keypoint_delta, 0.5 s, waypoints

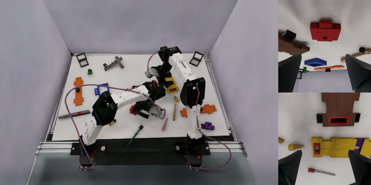R 153 842 593, -25 96 -8, -32 -1 95, 93. L -20 886 431, -19 98 11, -39 3 -92, 89. Camera 961, -1 86 51, 100 1 0

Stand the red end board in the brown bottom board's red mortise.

R500500500501500496498500504 L501497499486496503494501499
